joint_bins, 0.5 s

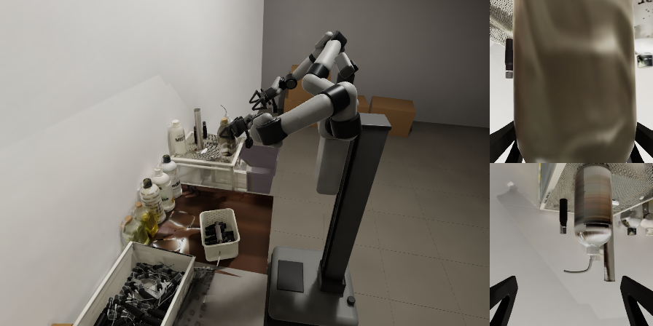R joints -28 126 -55 -129 -97 19 16, 366 -390 344, 81 24 -53, -29 96 -1, 89. L joints -72 24 -87 -113 -87 4 -61, 460 -118 318, 82 -25 -52, 29 96 0, 76. Camera 194 1086 982, 12 -82 -56, -99 -14 0

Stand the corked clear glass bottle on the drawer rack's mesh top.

128 128 128 128 128 128 128 255 134 100 130 154 123 118 142 98
